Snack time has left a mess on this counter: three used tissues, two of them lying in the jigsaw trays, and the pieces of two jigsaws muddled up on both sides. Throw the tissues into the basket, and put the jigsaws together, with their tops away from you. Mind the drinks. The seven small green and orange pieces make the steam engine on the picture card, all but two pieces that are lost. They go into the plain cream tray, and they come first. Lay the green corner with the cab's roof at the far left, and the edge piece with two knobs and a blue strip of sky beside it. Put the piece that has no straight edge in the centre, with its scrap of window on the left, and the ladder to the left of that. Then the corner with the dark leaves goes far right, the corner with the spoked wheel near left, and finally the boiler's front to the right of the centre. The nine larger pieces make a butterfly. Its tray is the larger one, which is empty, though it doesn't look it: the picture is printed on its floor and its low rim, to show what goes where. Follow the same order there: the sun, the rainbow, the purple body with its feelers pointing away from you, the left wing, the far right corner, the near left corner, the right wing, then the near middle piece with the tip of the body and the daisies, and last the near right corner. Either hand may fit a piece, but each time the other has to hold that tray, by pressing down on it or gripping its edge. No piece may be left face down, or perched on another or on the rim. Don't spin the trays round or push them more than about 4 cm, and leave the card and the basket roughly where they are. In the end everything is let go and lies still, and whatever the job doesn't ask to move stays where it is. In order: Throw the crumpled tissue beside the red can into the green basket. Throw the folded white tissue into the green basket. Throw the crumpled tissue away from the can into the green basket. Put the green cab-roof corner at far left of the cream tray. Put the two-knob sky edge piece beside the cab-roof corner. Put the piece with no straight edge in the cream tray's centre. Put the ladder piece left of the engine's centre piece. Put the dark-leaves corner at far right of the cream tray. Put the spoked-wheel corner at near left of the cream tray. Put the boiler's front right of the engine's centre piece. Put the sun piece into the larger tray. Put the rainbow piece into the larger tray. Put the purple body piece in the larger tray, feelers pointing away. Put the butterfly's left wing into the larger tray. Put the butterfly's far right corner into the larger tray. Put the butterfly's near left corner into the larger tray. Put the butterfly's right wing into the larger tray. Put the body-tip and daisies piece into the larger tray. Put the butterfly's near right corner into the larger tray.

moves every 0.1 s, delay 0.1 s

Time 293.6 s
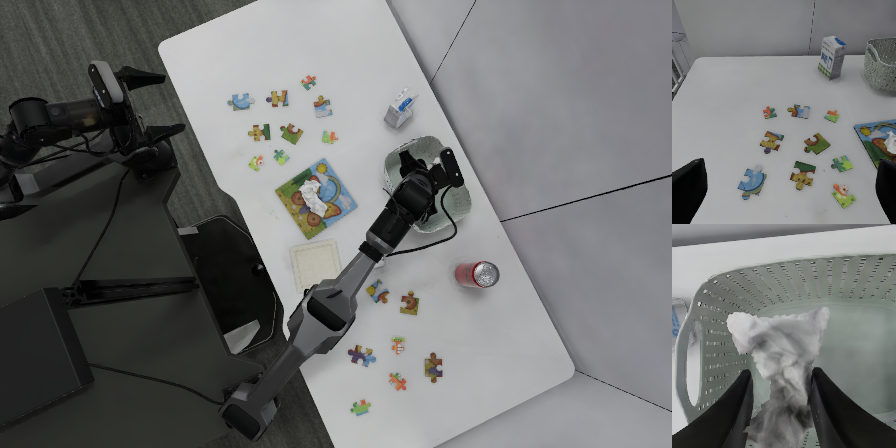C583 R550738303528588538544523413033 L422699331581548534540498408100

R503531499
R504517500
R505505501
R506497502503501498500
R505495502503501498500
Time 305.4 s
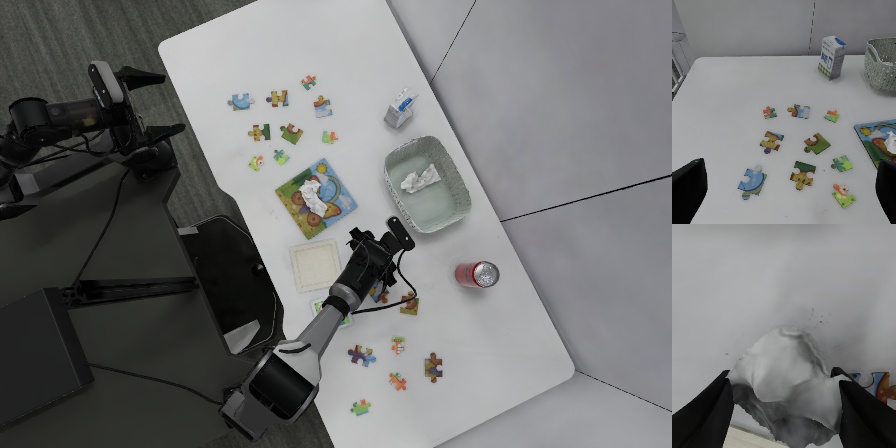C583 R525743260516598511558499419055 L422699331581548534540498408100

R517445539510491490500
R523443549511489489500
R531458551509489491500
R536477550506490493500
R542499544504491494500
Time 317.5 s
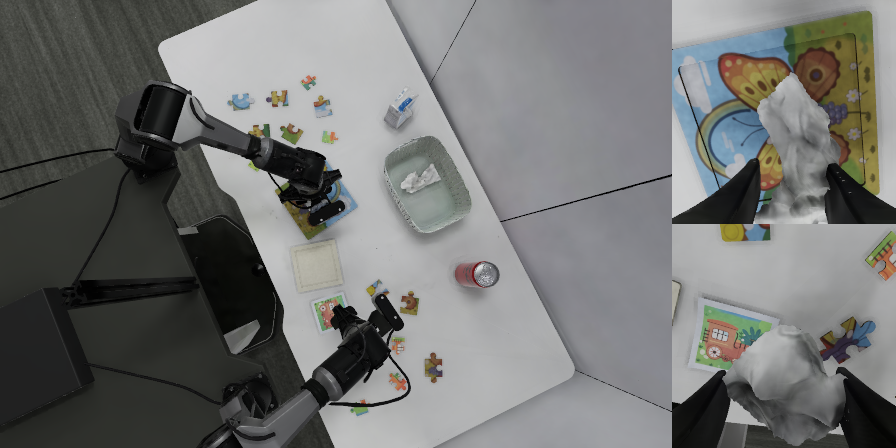C583 R512735217499600498558499419061 L487749296496600501409496458035

L501494499
L501494500
L501495500
L501497500
hold
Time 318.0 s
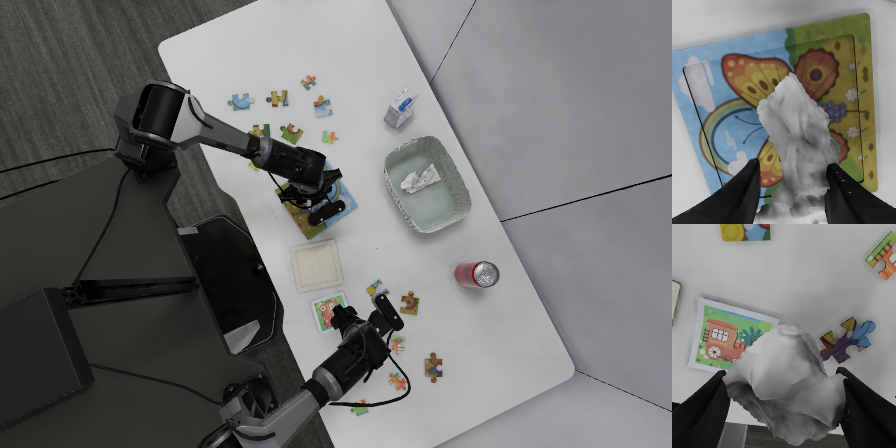C583 R512735217499600498558499419061 L487747296496600500409497458034

hold
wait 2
L502492500500499499500
L504484500500497498500
L518466498497488491500
L532453496494479484500
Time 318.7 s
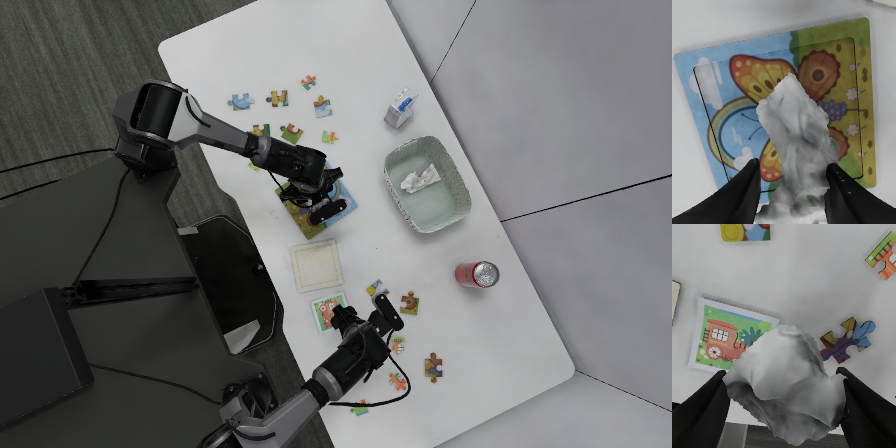C583 R512735217499600498558499419061 L489742296499600500411499455034

L555444494489465478500
L571441493484455475500
L582448493478449476500
L587458491474447478500
L589479490470448482500
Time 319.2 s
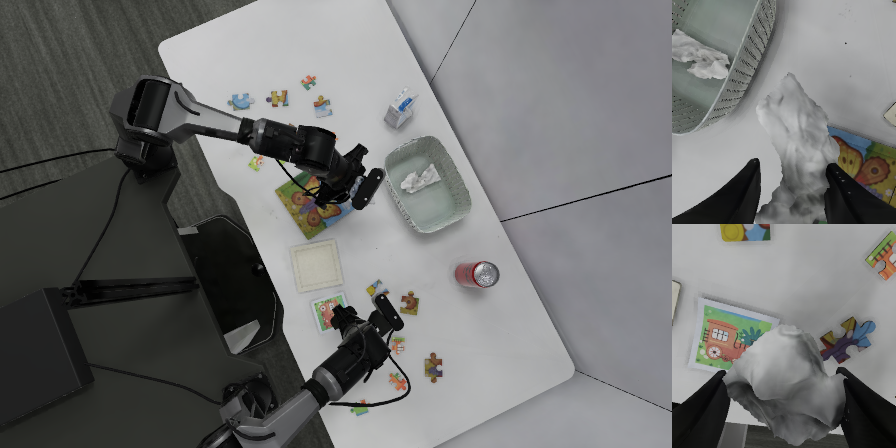C583 R512735217499600498558499419061 L517718294536593491454509412034

L589494490468449484500
L582507490468455486500
L575514491468461487500
L555528494476472492500
L539539496483480496500
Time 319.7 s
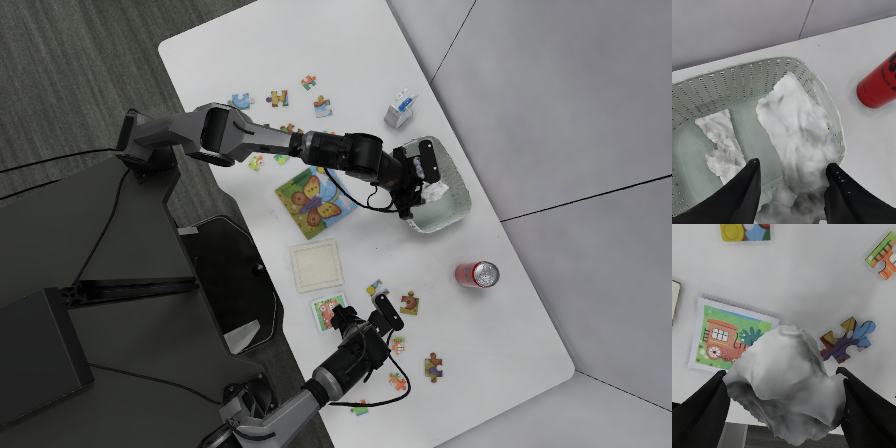C583 R512735217499600498558499419061 L549720290560579487513474404034

L521547497491490502500
L511550498496495504500
L505540499499498504500
L503529499499499503500
L504517499
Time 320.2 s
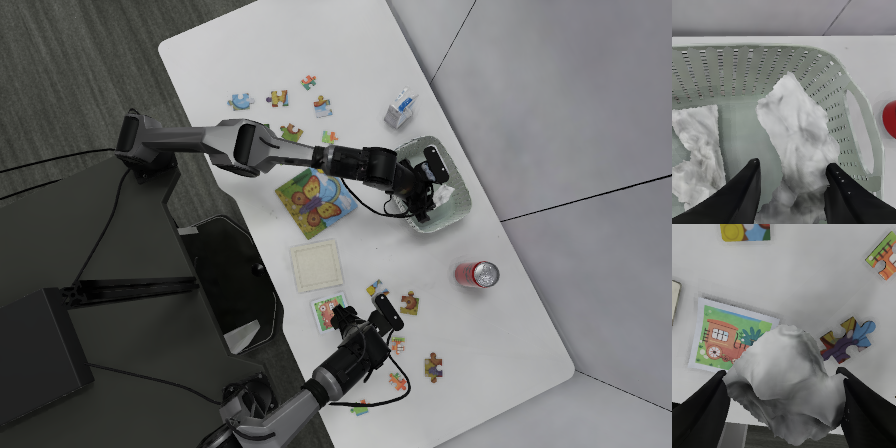C583 R512735217499600498558499419061 L553738290556582488524471407034

L504508499
L503503498
L502503498
L502504498
L502504499
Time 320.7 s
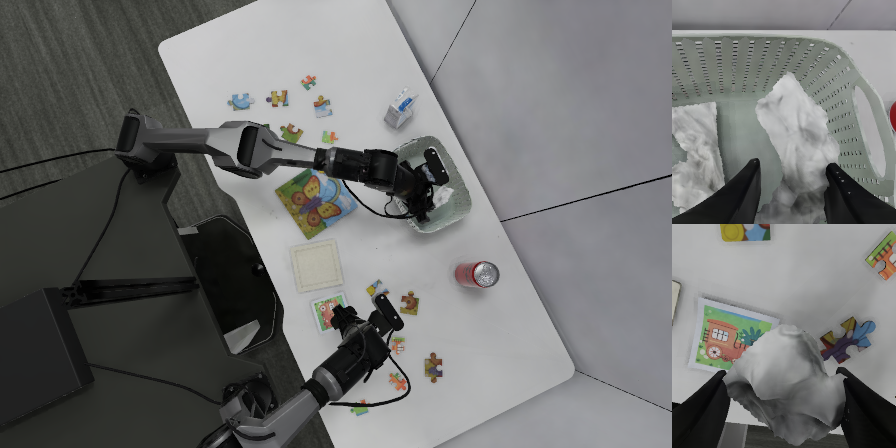C583 R512735217499600498558499419061 L554738290557581488523470407034

L502504499
L501503499
hold
hold
hold
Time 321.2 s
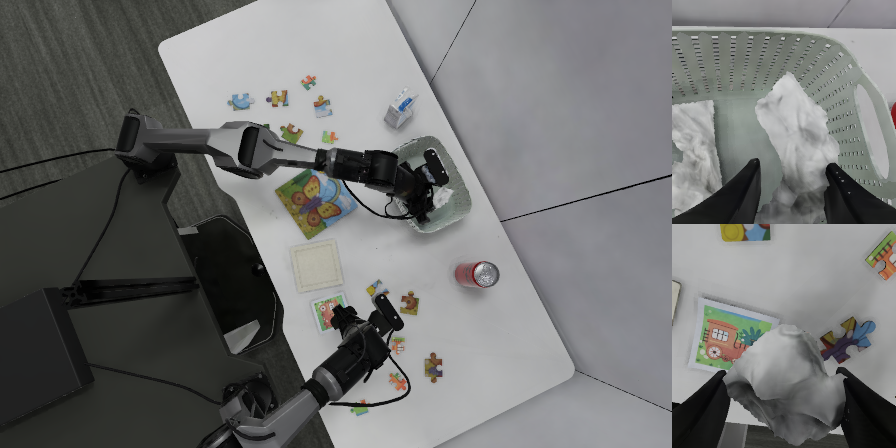C583 R512735217499600498558499419061 L554740290557581488524469408034

hold
hold
hold
hold
L500497499
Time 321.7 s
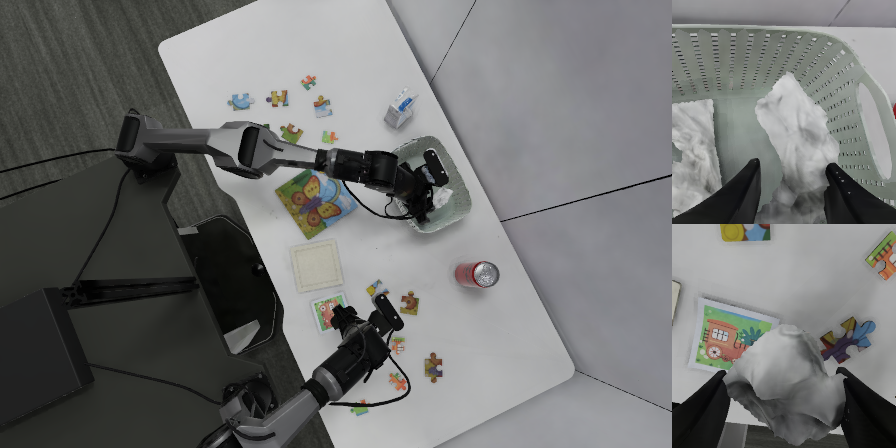C583 R512735217499600498558499419061 L554740290557582488524470408034

L500497500
L500498500500500500524
L500498500500500500524
L500498500500500499514
hold
hold
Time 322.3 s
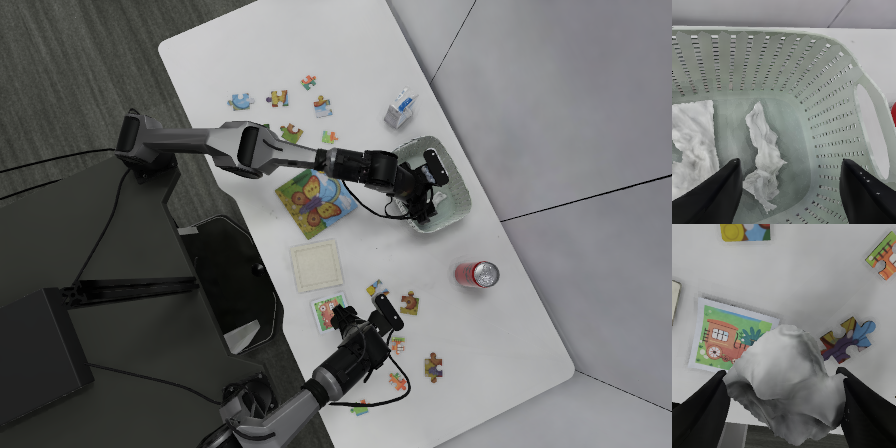C583 R512735217499600498558499419061 L554740290557581488524469408057

hold
hold
hold
hold
hold
hold
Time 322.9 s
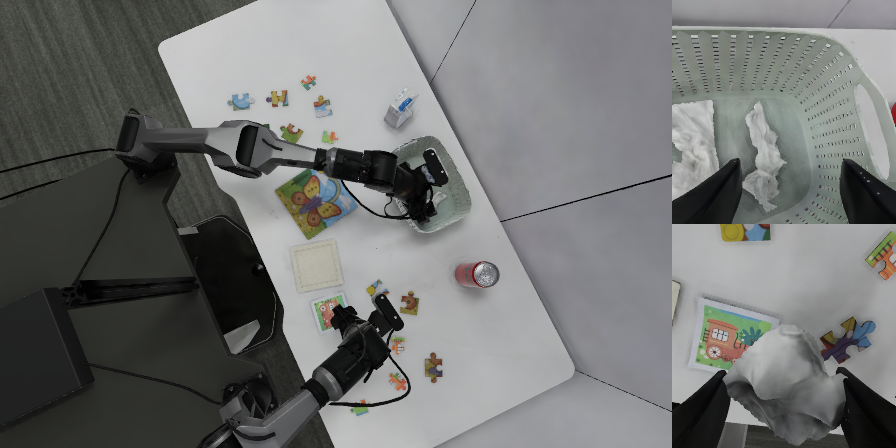C583 R512735217499600498558499419061 L554740290557581488524469408057

R501492501500500499495 L500492500
R502485503501500499495 L500485500500500498500
R508467516506499493495 L499474501500500497500
R514453529510499487495 L497469503499499497500
R521451548513499486495 L487475510497495502500
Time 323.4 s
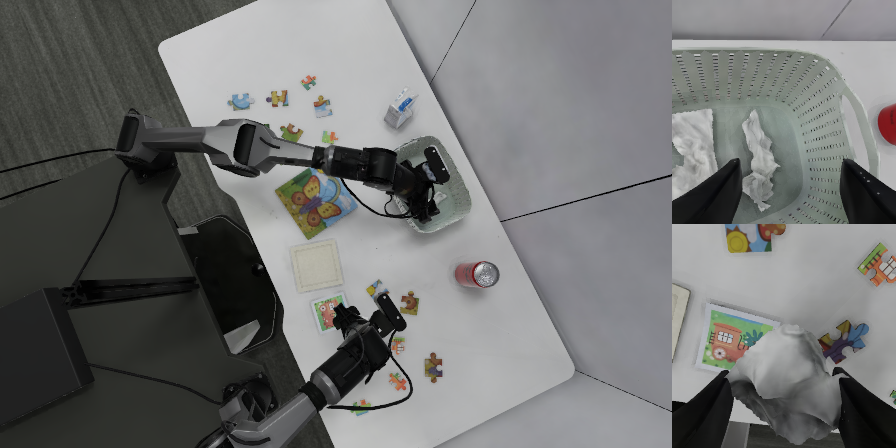C583 R515727221506600503558500419057 L555732290560579487523467408057

R526455563513500487495 L476484518496491508500
R529472572510501492508 L461496531494484515500
R530489575508502496500 L450502541492479519500
R530500576507504499500 L441504547491474520500
R531503576507505499500 L438503549490472519500
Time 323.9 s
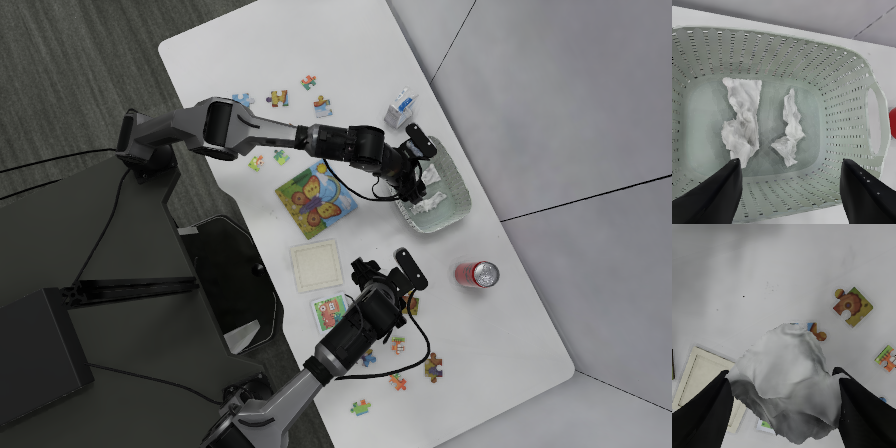C583 R527715250519596519557505418057 L539727302549587492548465420057

R531503577509506498500 L437505549491470518500
R530503577510506497500 L436508549491469517500
R530503577513507496500 L436522549492467519500
R529502577514507496500 L435534548492466521500
R527504570515507496500 L440547544494467523500
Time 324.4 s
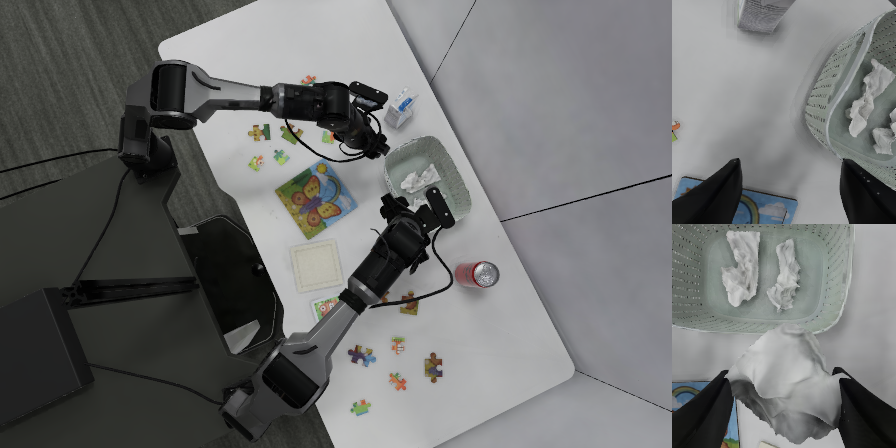C583 R541717282526591532549516414057 L513730322529596499585473455057

R524507564515506496500 L444554539495470524500
R516520546509504498500 L458555528496477521500
R511531534505503500500 L468556519497484520500
R504541519499501503500 L480547509498492515500
R501545510496500504500 L487536503499497509500
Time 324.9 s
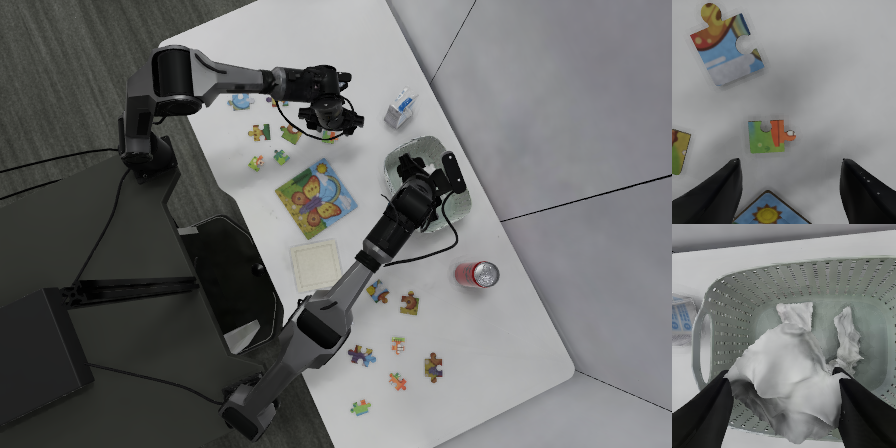C583 R549727300530587540543525413057 L499749334506600499599494486057

R498537505496500503500 L492522500500500505500
R497527503 L495513500500500504500
R498514503 L496509500500500503500
R499505505 L496508500500500503500
R499497505 L496508500500500503500
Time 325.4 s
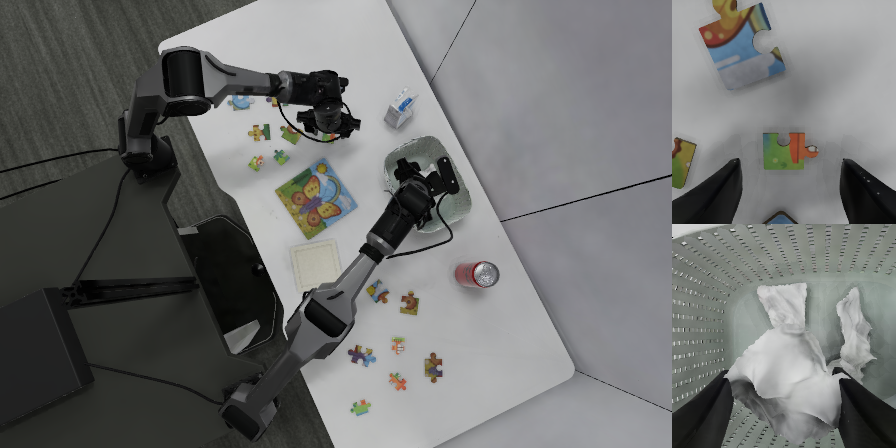C583 R548739300527590535542522412057 L497752334504600499599496487057

R499496505 L496508500500500503500
R499496505 L497506500
R499496505 L497504500
R499496504 L498502500
R499496503
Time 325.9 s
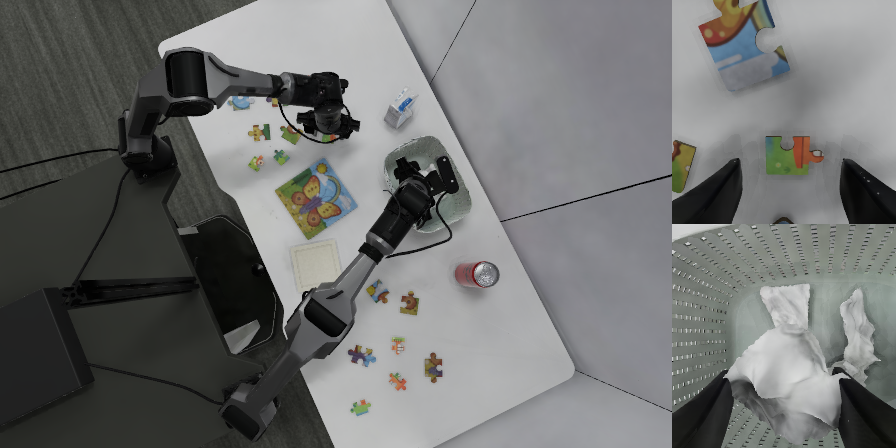C583 R548739300527589536542523412057 L497754334502600499599498487057

R500497502
R501497501
R501498500
hold
hold
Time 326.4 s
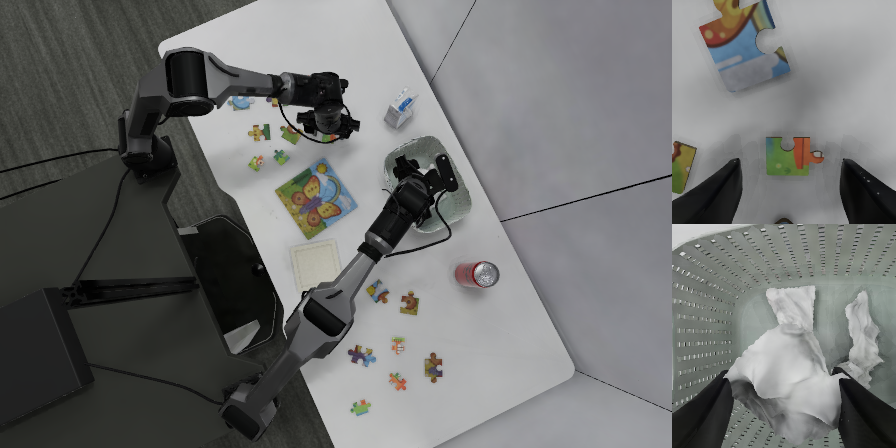C583 R548738301528589537542523413057 L497754334502600499599498487057

hold
hold
hold
R500501499500500500540
R501500500500500500540
R501500500500500500529
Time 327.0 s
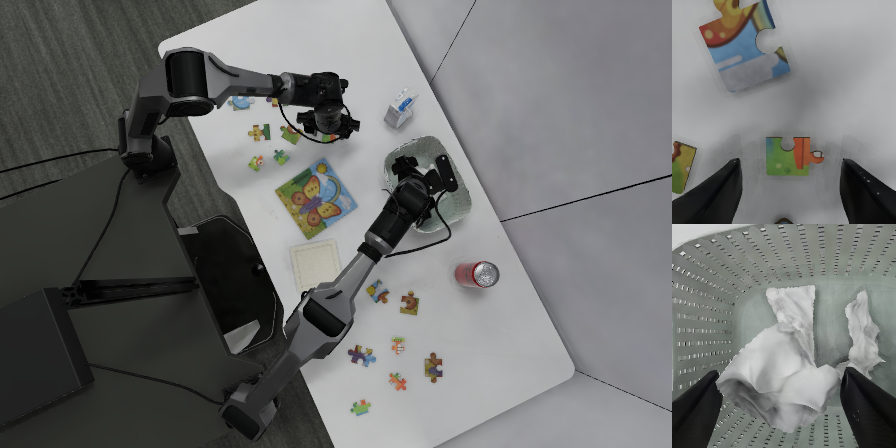C583 R548738301528589537543523413093 L497754334502600499599498487057

R501499500500500500510
hold
hold
R499503499
R499504499
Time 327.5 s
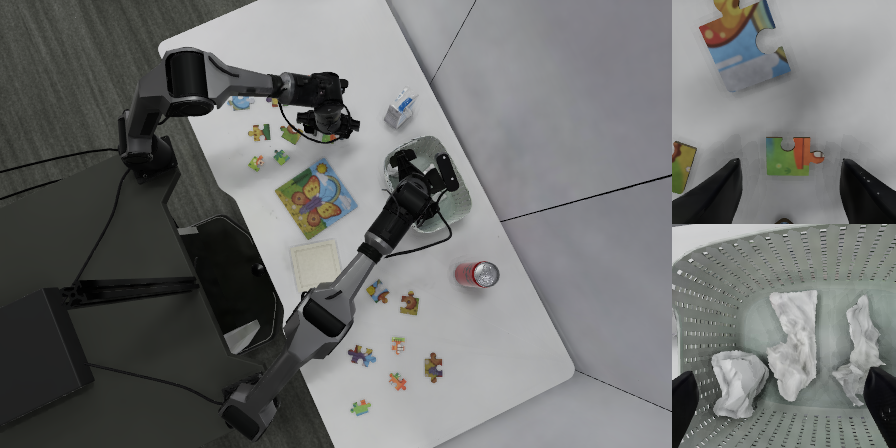C583 R548737301528588538543524413099 L497754334502600499599498487057

R499504499
R500503499
R499503499
R499502500
hold
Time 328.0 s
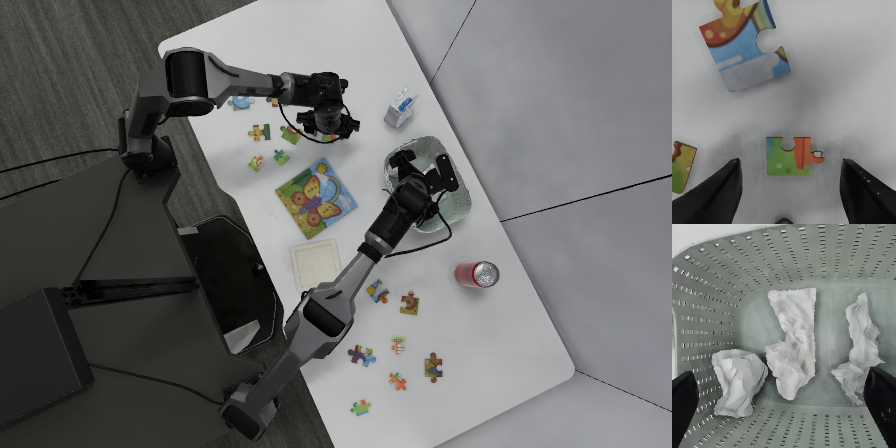C583 R548737301528589537543523413099 L497754334502600499599498487057

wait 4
R500494500
R500487500
R499477499502500499500
R498470498504500498500
R491476492506499502460
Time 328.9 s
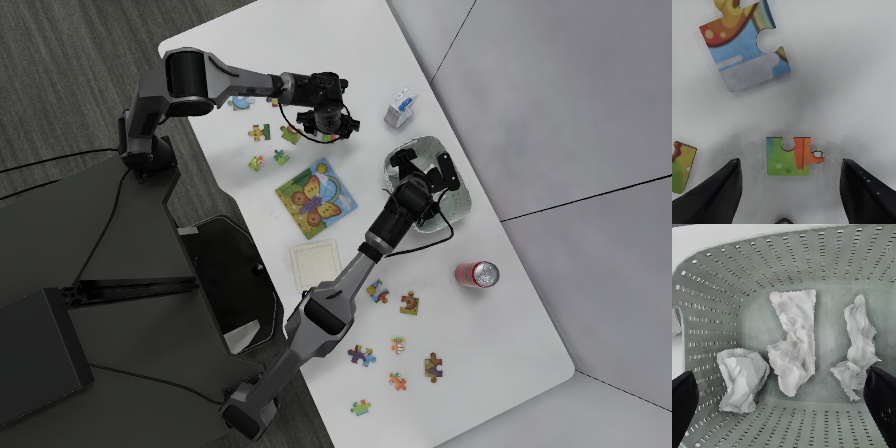C583 R547733300527589537542524413092 L497754334502600499599498487057

R484480487508498505460
R473486478513500508460
R467489470517503510460
R463489465521509507460
R462488464523513504465
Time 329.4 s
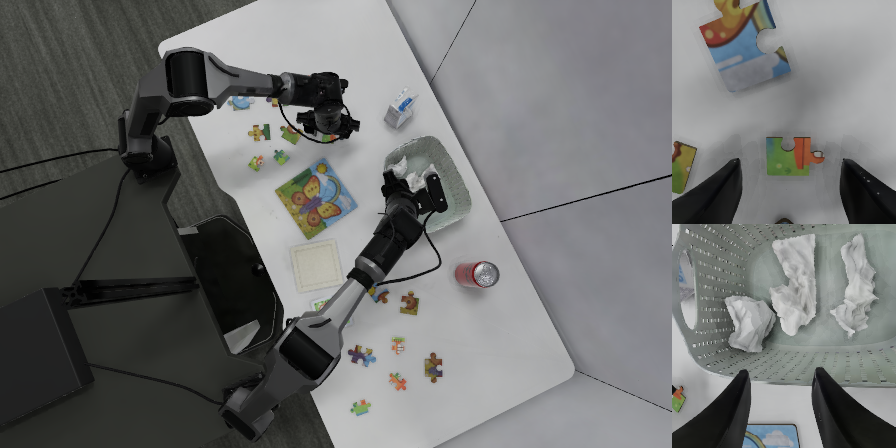C583 R534731289516586548536540416020 L497754334502600499599498487057

R462487464523516499480
R462487463522518496500
R463487462519518492500
R461488463517518489500
R461489462513517486500
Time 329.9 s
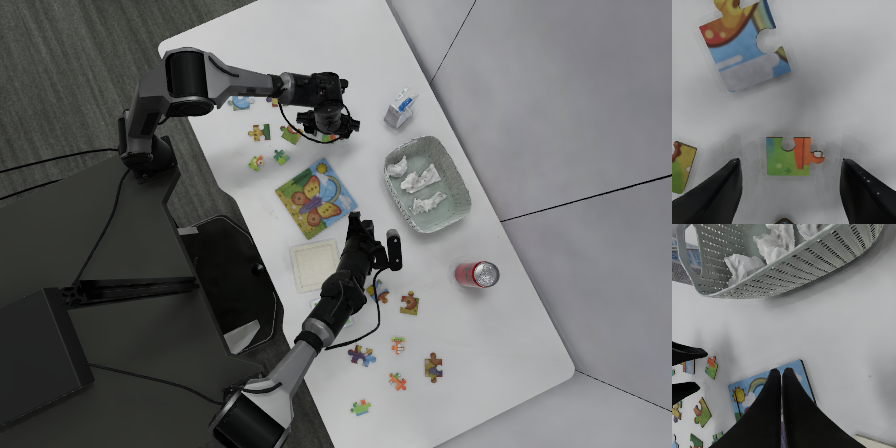C583 R513728271534569564517563424000 L497754334502600499599498487057

R462490460510516484500
R463495457505513482500
R463500455501511481500
R463515454491506478500
R463528454483502476500
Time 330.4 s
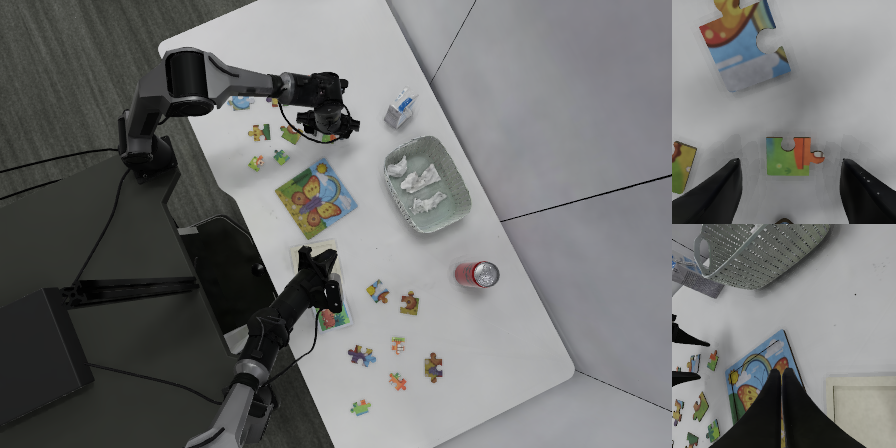C583 R494730254557556560523559423000 L497754334502600499599498487057

R467539456473497472500
R471546459466493468500
R480548468465492470500
R489546476467492473500
R497534486479496482500
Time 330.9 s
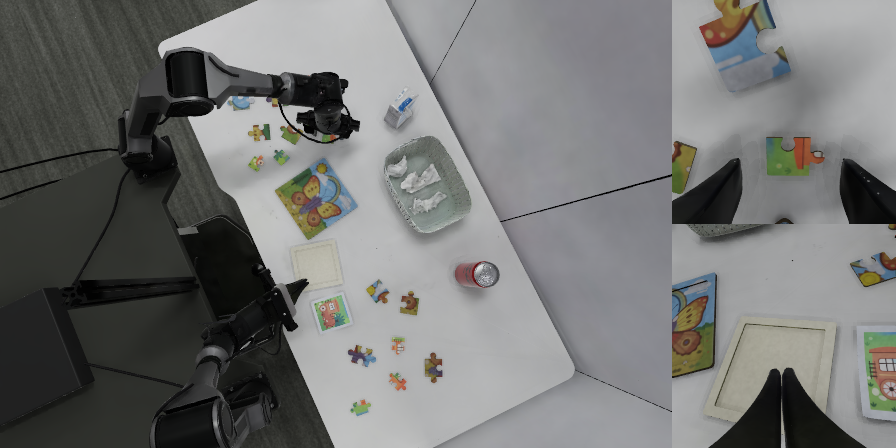C583 R484748242571555544545512412000 L497754334502600499599498487057

R501523493490498490500
R502510499498500495500
R502502501
R501498502
R501497502
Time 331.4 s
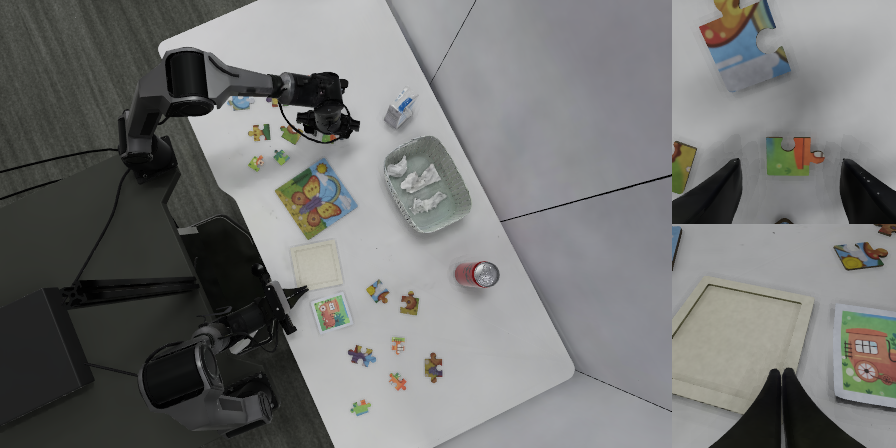C583 R484755239575554539546500411000 L497754334502600499599498487057

R501497502
R501497502
R500498501
hold
hold
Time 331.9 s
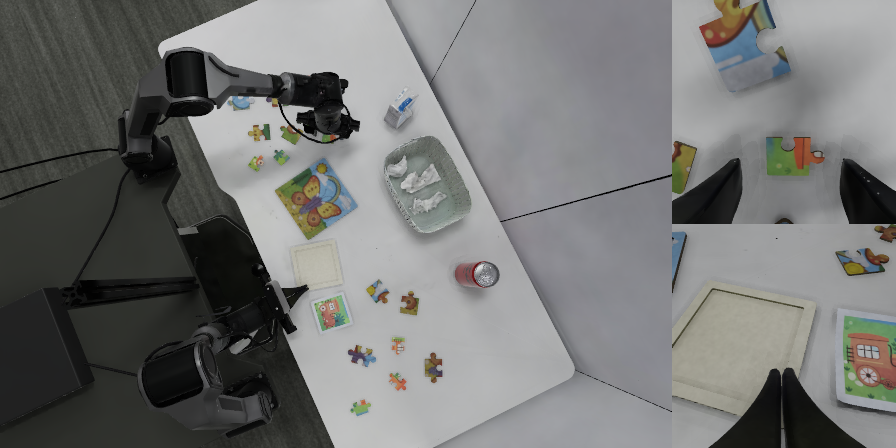C583 R484754240576552540547500412000 L497754334502600499599498487057

hold
hold
R496506499498499503500 L502505498
R493512498496498505500 L503511497
R492514497495498506500 L503513498
R492515495495499507500 L503513499
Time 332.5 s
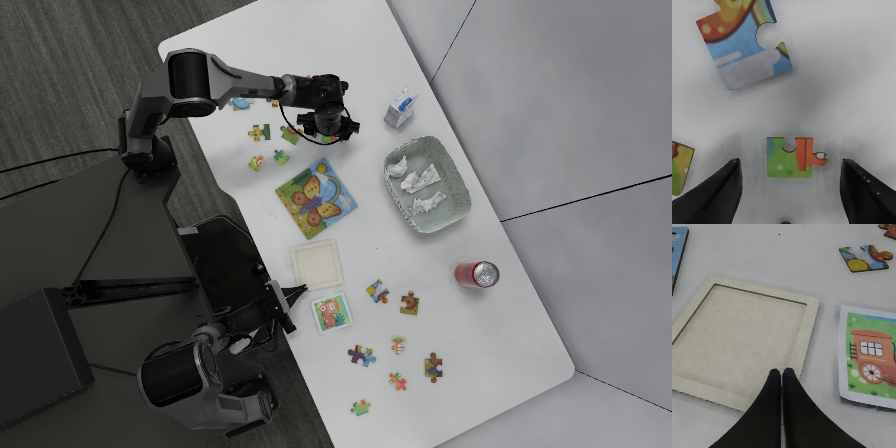C583 R483756240574555540548499412000 L496757333500600498599499487057

R493513494495499506500 L502510500
R493512494495500505500 L502508500
R495509495497500504500 L502504500
R496507496497500503500 L502502500
R497507495497500503500
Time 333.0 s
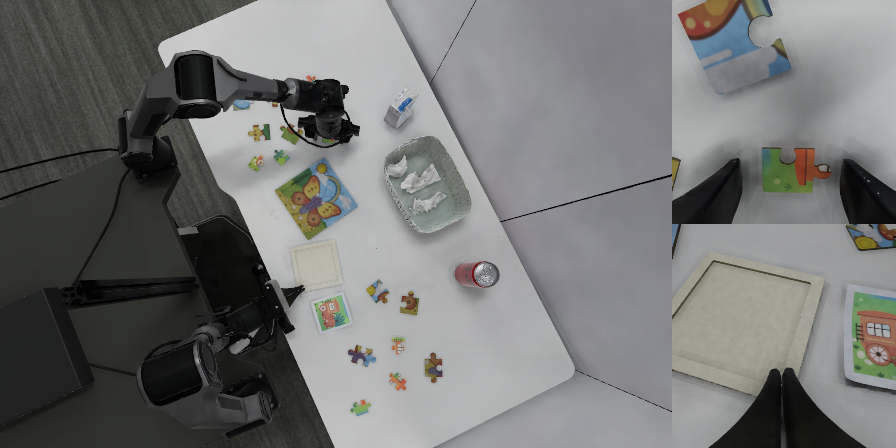C583 R481758239572558539548499412000 L497760333501600499599499487057

R496507496497500503500
R496507496497500503500
R496507496497500503500
R497507496498500503500
R497505497498500503500
R497505498498500502500
R497505498
R498504498
R498504498
R498504498
R498504498
R498504498
R498504499
R498504499
R498504498
R498504498 L499500500500500500479
R498504498 L499500500500500500479
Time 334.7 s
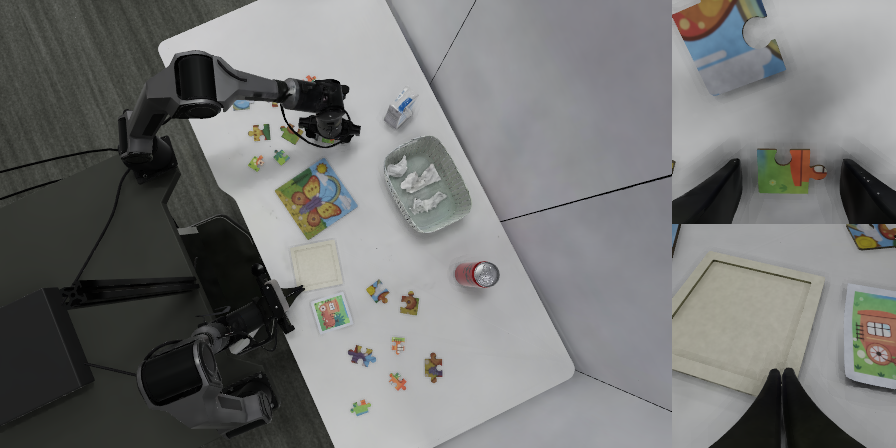C583 R481758239572558539548499412000 L497760333502600499599498487043

R498504499 L499500500500500501489
R498504499
R498504498
R498504498
R498504498 L500494500
R498504498 L500487500
R498504498 L500478497500505498500
R498504499 L501470493501509495500
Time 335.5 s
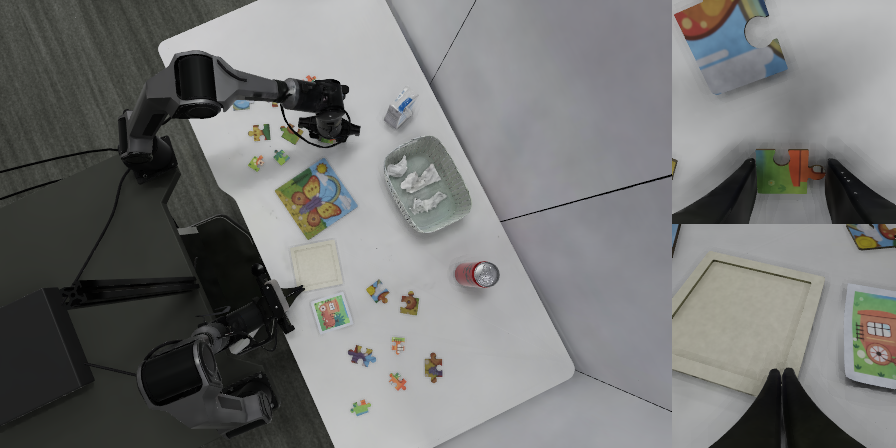C583 R481758239572558539548499412000 L496759333500600499599500487039

R498504499 L502472483501522495500
R498504498 L501479474501533497500
R498504498 L499487465501544499500
R498504498 L497490459500550500500
R498504498 L497490456500554499500
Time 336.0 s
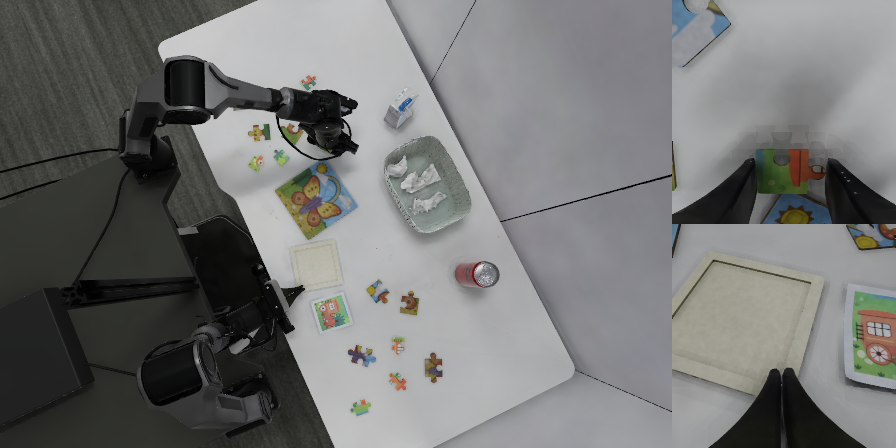C583 R481758239572558539548499412000 L497755323502600498583497445039

R498504498 L497490456500555499500
R498504499 L497490455500555498500
R498504499 L497490455499555498500
R498504498 L497491455499555498500
R498504498 L498491454499555497500
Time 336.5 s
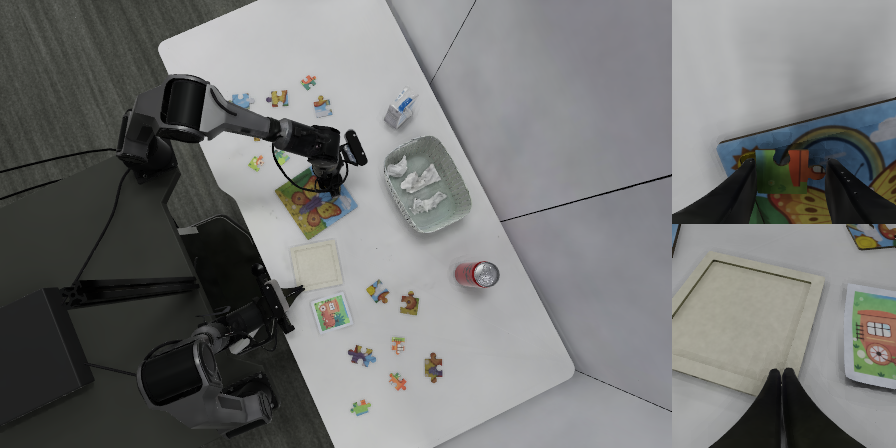C583 R481758239572558539548499412000 L495755305500600497520497402039

R498504498 L499492454499554497500
R498504498 L500492454498554496500
R498504498 L499493454498554496500
R498504499 L499494454499554496500
R498504499 L500494453499554495500
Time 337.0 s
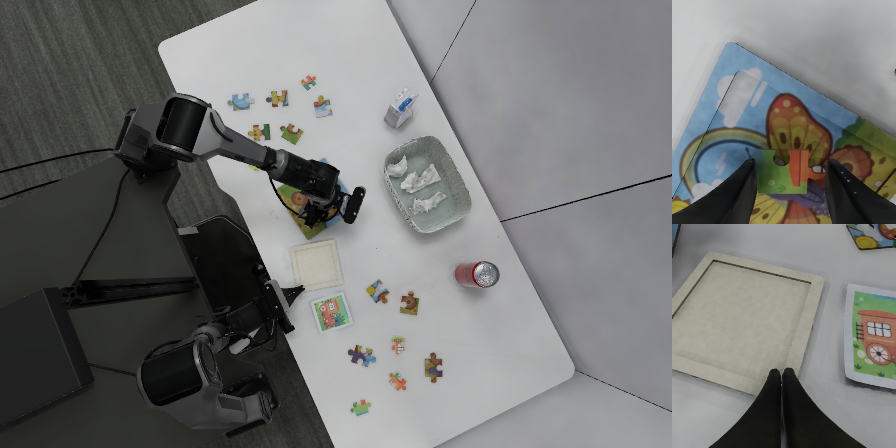C583 R481758239572558539548499412000 L494755285500600496439497421039

R498504498 L500494453498554495500
R498504498 L499494457498549495500
R498504498 L499493461498545495500
R498504499 L500493471498533496500
R498504498 L501492479498523496500
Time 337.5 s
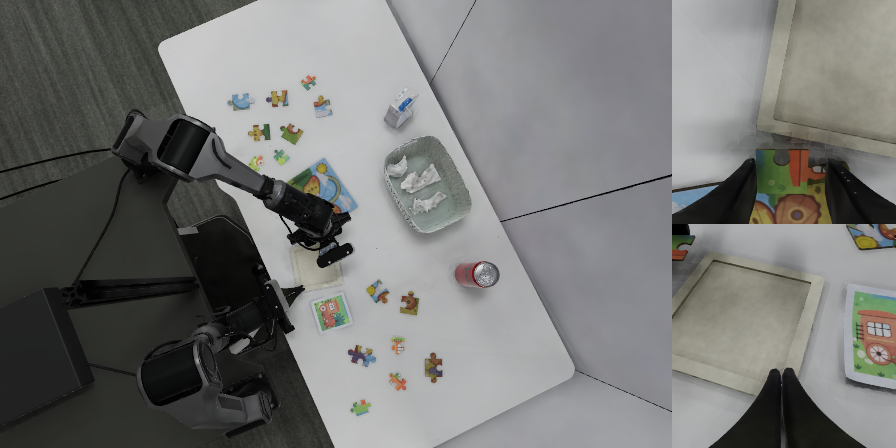C583 R481758239572558539548499412000 L493756270502600494404500472039

R498504498 L502496486501512499500
R498504498 L503499488503505501500
R498504498 L503498492503502501500
R498504498 L501495496
R498504499 L502493499
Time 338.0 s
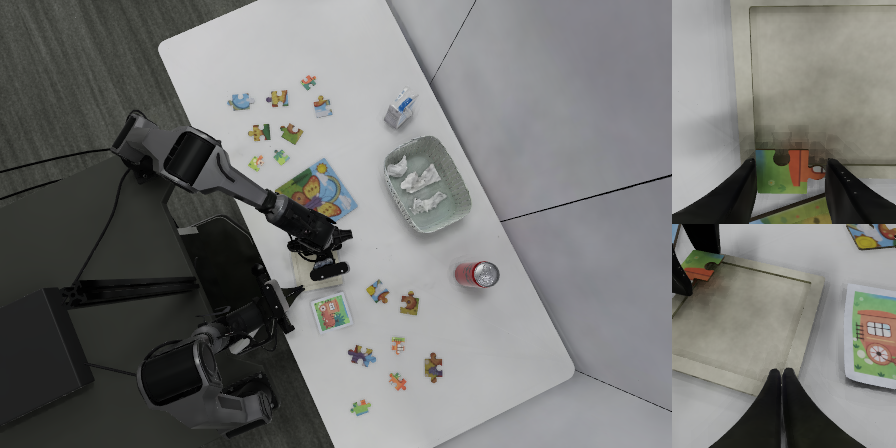C583 R481758239572558539548499412000 L493758267500600497402499479039

R498504499 L502492499
R498504498 L502492498
R498504498 L502492498
R498504498 L502493499
R498504498 L502494499
R498504498 L501495499
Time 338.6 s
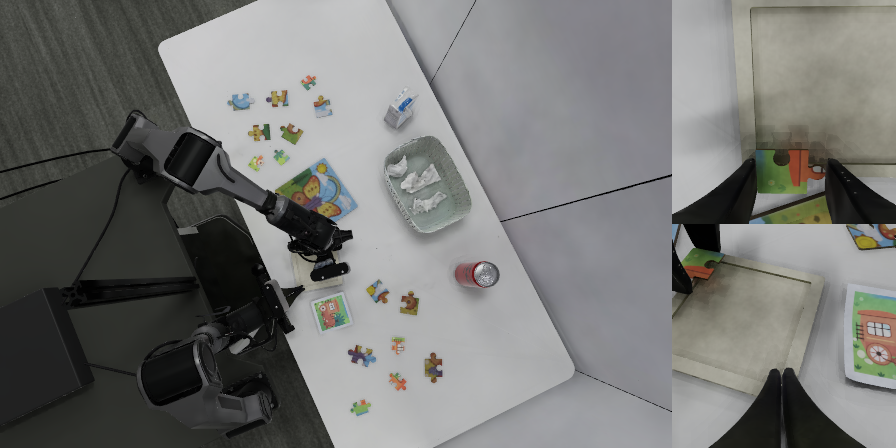C583 R481758239572558539548499412000 L493757267500600497402499479039

R498504498 L501495499
R498504498 L501496500
R498504498 L501497500
R498504499
R498504499
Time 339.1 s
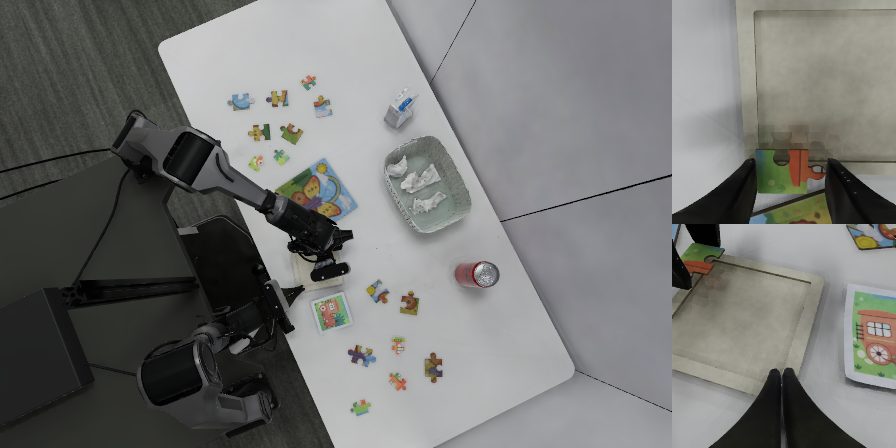C583 R481758239572558539548499412000 L494756267500600497402500479039

R498504498
R498504498
R498504498 L501503496501500501500
R498504498 L502506491502500501500
R498504498 L501510490503500502500
R498504499 L499514491504500503500
R498504498 L497513495503500503500
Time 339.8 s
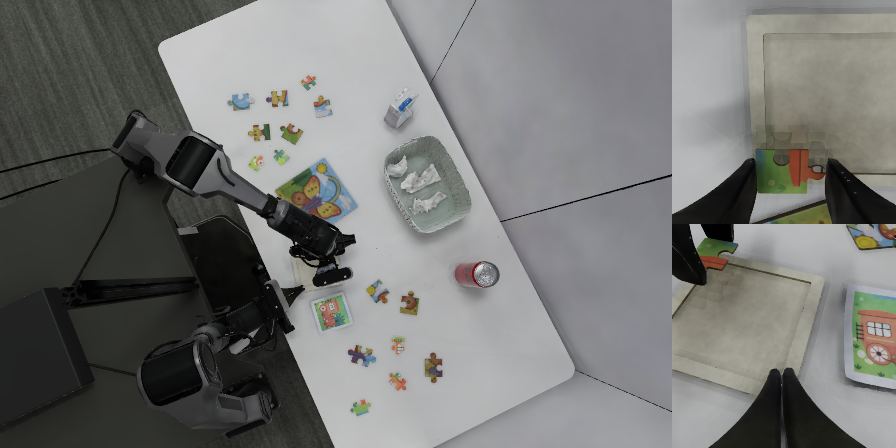C583 R481758239572558539548499412000 L495756263500600498402500479039

R498504498 L497510499502500502500
R498504498 L498508501
R498504499 L498508501
R498504499 L498508501
R498504498 L498508501
R498504498 L498506501
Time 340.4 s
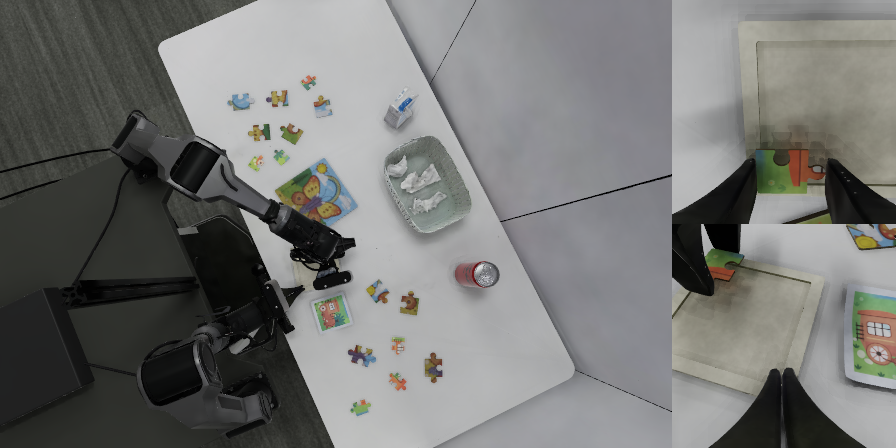C583 R481758239572558539548499412000 L495758263499600499402499479039

R498504498 L499504501
R498504499 L500502500
R498504499
R498504498
R498504498
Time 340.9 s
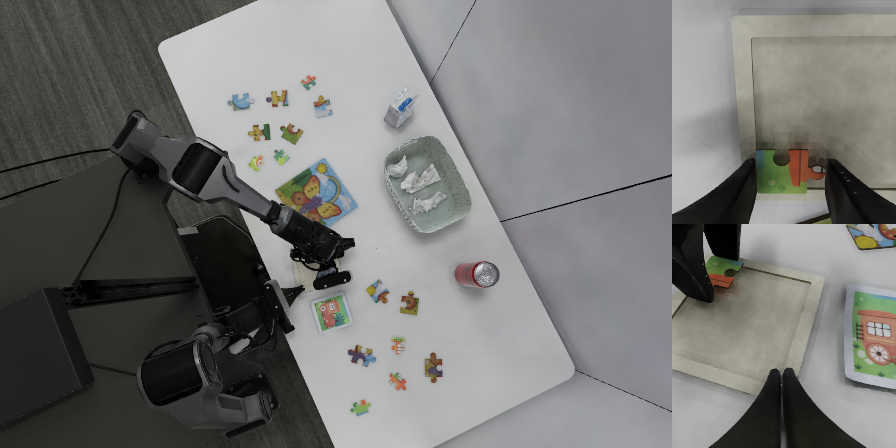C583 R481758239572558539548499412000 L494758263498600500402498479039

R498504498
R498504499 L500500500500500500508
R498504498 L500500500500500500508
R498504498 L500500500500500500505
R498504498
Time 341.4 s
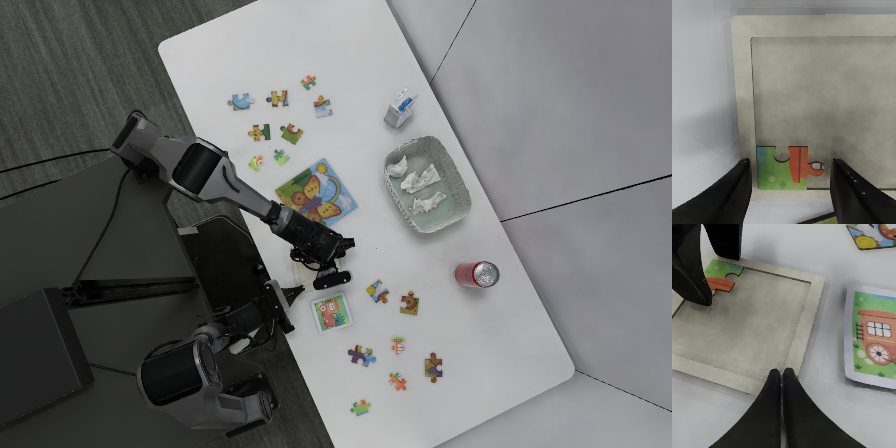C583 R481758239572558539548499412000 L494758263498600500402498479045

R498504499
R498504499
R498504498
R498504498
R498504498
R498504499
R498504498
R498504498
R498504498
R498504498
R498504498
R498504499
R498504499
R498504498
R498504498
R501498501501500499500 L500494500
R504492504503500496500 L500489500
R506487506504500494500 L499485500498498498500
R508483508506500493500 L499482499496496496500
R508478506505500493500 L496485499491490493460
R508472505505501494500 L495490498487486491460
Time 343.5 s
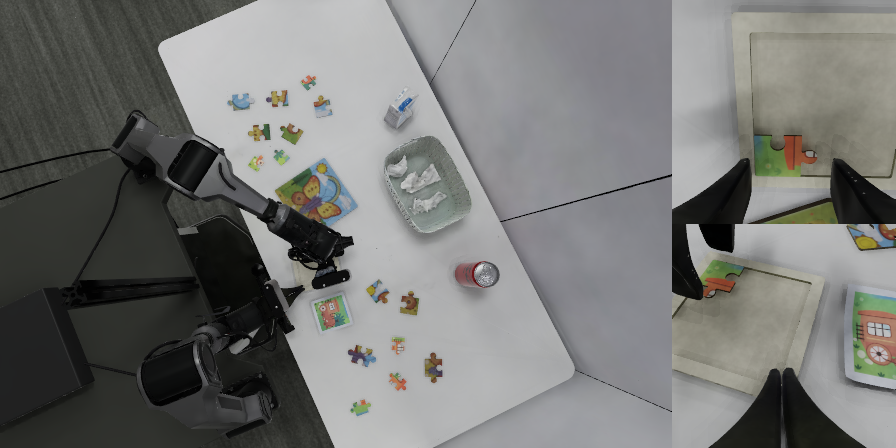C583 R481757239571558540549499413000 L492755263501600497403500474022

R511460502513503500540 L494494497483480488469
R515453497521505506540 L494495497480476486488
R524461485525511515540 L495494497479474485500
R533473475525516521534 L496493497478473484500
R538483466527523525520 L496492497479473484500
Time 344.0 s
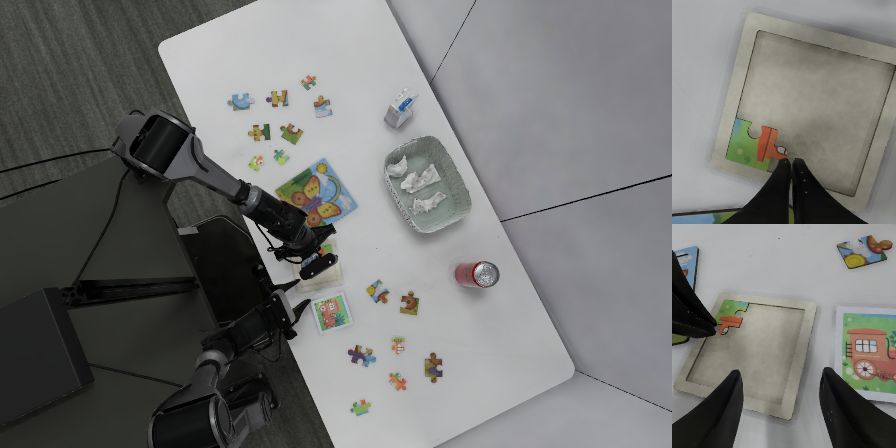C583 R487747234563564545534530411061 L487755263523595477417506444000

R540487461528528526507 L496492498479474484500
R540488457527532523500 L496491498480475483500
R539489455524535520500 L495491498481476483500
R538490452520536517500 L495490498482477483500
R537490450516536515500 L495489499482479482500
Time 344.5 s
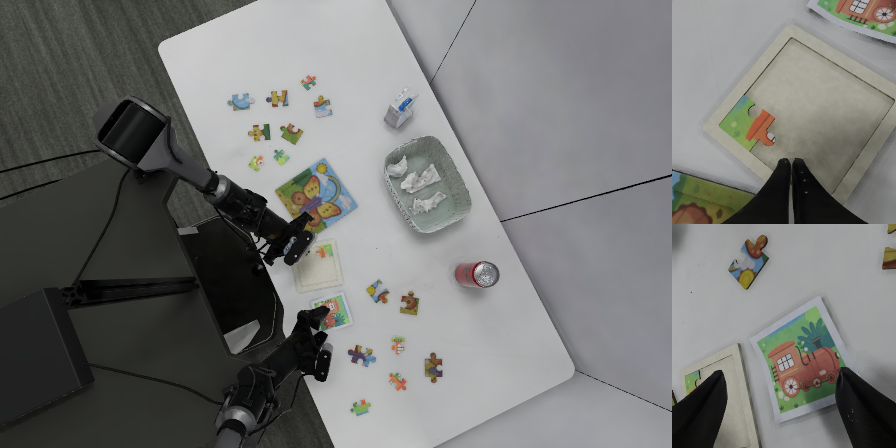C583 R498747217555574539479558421065 L482755262547582469439505421000

R534491448511535514500 L495489500483481482500
R534489448507534513500 L495489501484482482500
R534489445503532514500 L496489501486485483500
R532489442499530516500 L496492503488487484500
R528491438494527519500 L497497504492490488500
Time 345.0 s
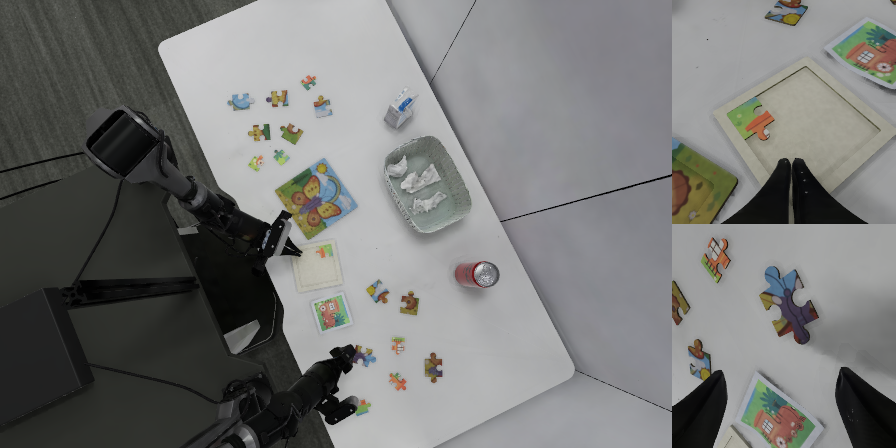C583 R507745198545586523430551449065 L479753261571562467458500409000

R525494436491523522500 L498501504495493491500
R522497440490519523500 L500503504497495494500
R519500444489516523500 L501504504498497496500
R515511457490511521500 L502503504499498498500
R513520468492507518500 L501501504
